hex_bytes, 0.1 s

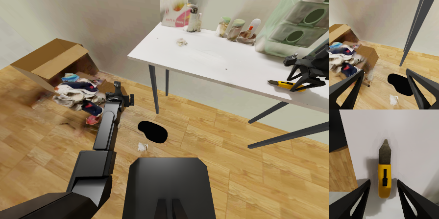R 537 328 313, 1 100 1, 33 -2 94, 61. L -252 506 392, -10 53 84, 99 15 2, 99. Base. Camera 351, 0 87 50, 100 0 0

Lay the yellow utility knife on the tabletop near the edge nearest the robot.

8387E886E82283F7FA62380080080080080080001F800800800
